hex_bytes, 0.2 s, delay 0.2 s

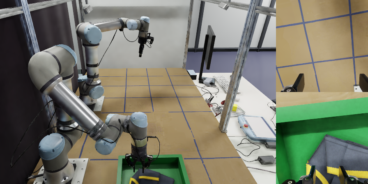R 4 834 693, -1 100 -8, 100 0 -8, 42. L 25 543 1676, -10 99 5, -12 4 -99, 87. Camera 903, 0 48 88, 100 0 0

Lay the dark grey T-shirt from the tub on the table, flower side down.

80580081D800800800849800800800800800800008
